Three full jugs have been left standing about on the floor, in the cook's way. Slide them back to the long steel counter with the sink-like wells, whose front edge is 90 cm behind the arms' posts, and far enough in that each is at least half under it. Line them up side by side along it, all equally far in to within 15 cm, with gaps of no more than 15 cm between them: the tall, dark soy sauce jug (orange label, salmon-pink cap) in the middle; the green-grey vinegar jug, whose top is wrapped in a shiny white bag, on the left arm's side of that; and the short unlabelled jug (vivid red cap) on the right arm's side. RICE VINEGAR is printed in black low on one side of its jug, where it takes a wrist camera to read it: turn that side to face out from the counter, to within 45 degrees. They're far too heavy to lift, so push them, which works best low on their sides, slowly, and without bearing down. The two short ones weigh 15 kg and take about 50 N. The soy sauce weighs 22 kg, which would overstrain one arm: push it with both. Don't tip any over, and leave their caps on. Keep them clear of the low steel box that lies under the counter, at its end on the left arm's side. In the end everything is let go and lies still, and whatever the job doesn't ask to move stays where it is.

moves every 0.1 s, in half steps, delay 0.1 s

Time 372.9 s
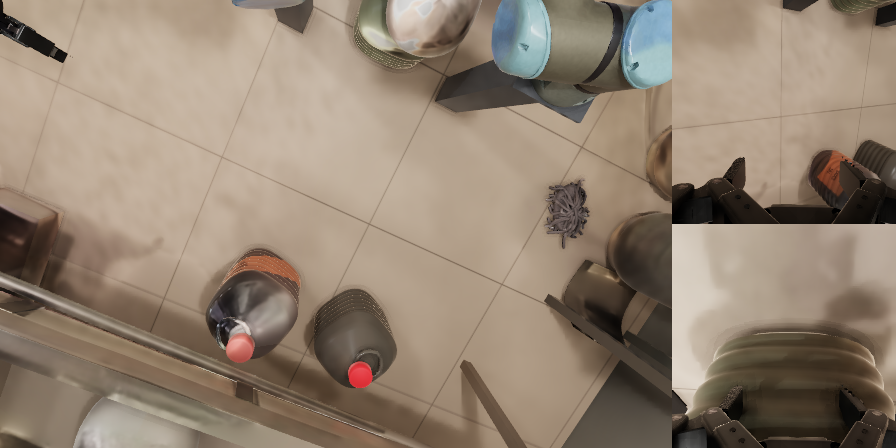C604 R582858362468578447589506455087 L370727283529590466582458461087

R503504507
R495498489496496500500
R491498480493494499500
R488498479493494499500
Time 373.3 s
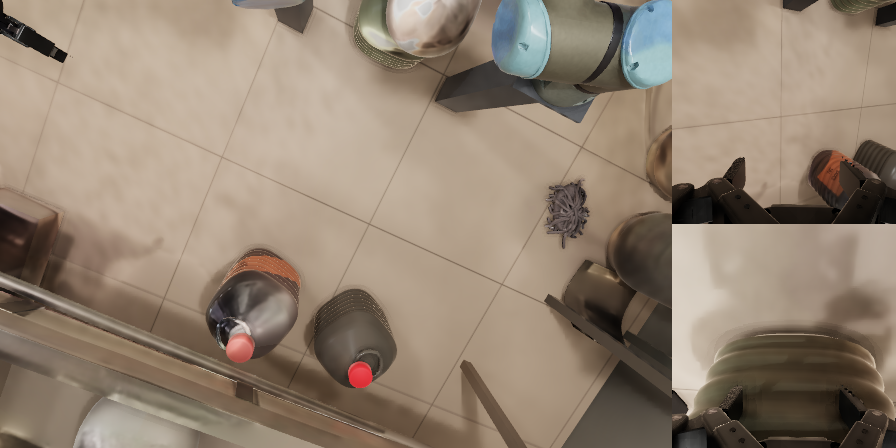C604 R582858362469578446590506456087 L370727283529590466582458461087

R493500485
R493500484
R491498480
R490498478
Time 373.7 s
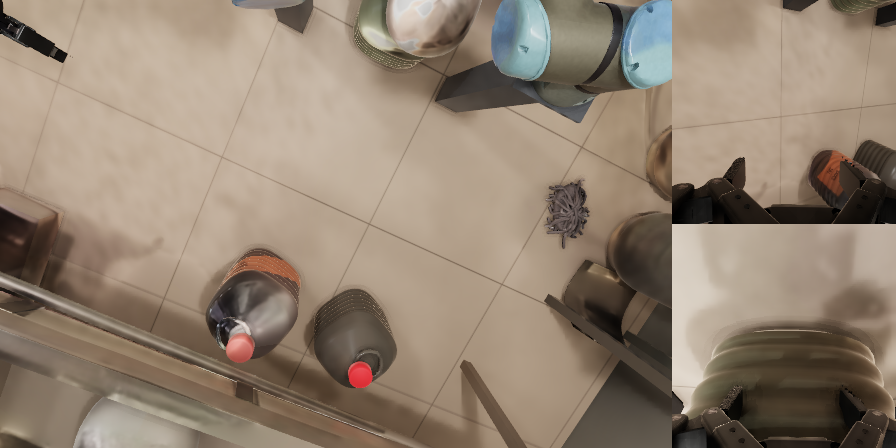C604 R581858362470578445590505457088 L370727283529590466582458461087

R489496476
R490496474496500500500
R486496465
R487496466
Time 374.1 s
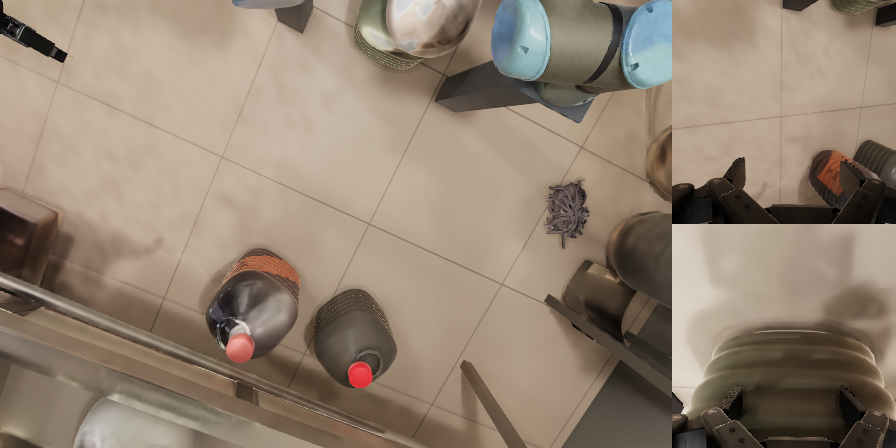C604 R581858363470578445590505457087 L370727283529590466582458461087

R483496453495500498500
R483492462
R500500500500500500500
R500500500
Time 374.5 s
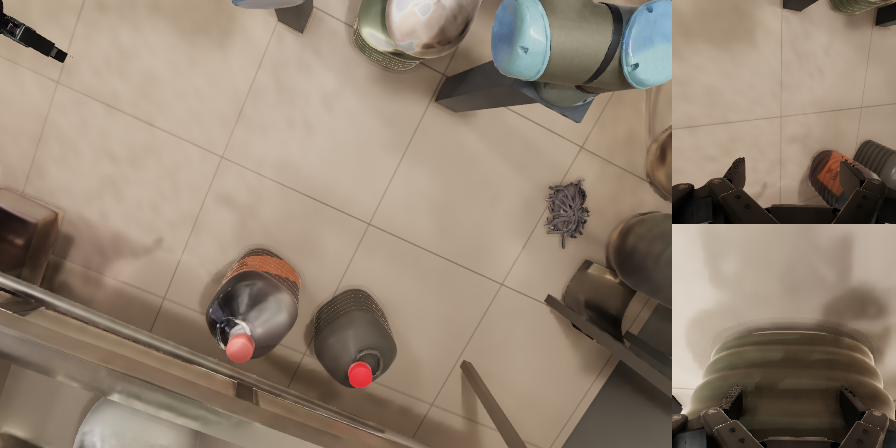C604 R582858363471579447590505457087 L370727283529590466582458461087

R498504490
R497504497
R501504506
R496498491496500500500
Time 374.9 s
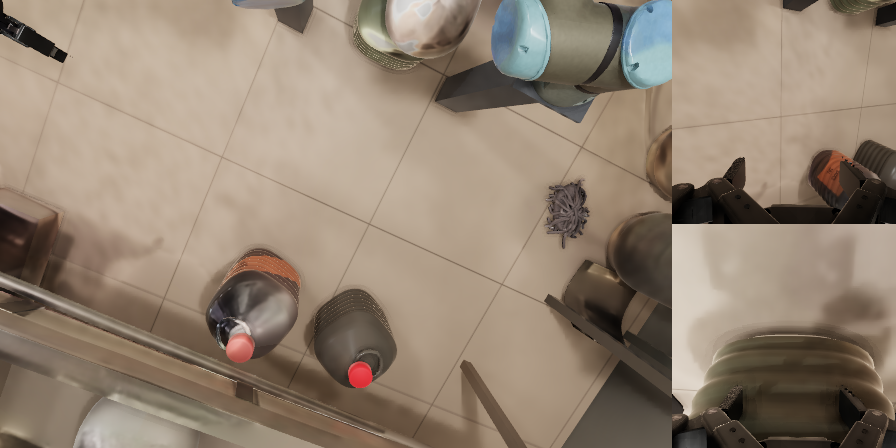C604 R581859362470579446590505457087 L370727283529590466582458461087

R492498482494502501500
R491498480
R493500484
R494500481
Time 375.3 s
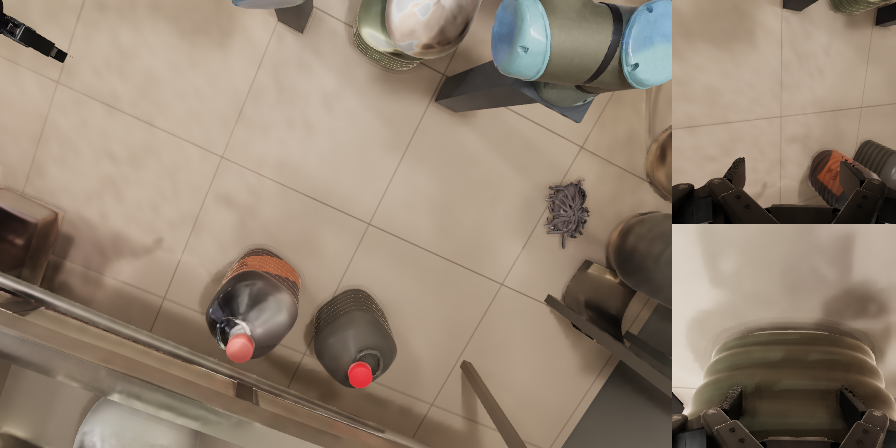C604 R581858361470578445590504457088 L370727283529590466582458461087

R492498477
R491496475
R490496474495500498500
R489496472
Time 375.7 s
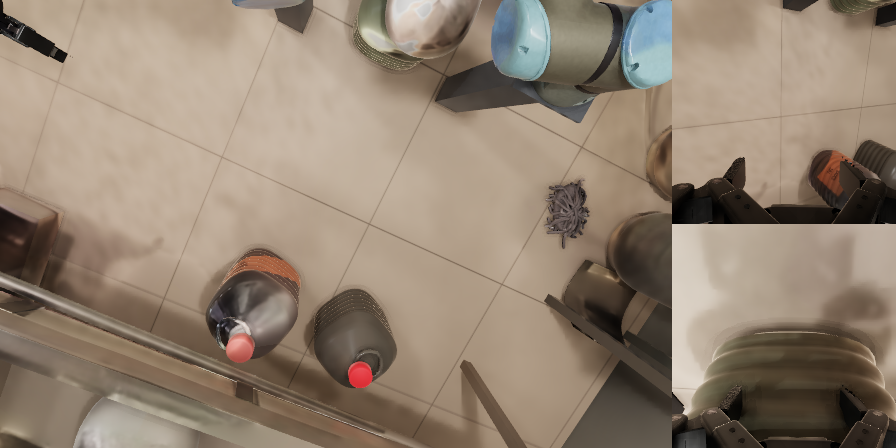C604 R580858361470578446590504456088 L370727283529590466582458461087

R489496472
R489496472
R489496470
R488496464496500500500
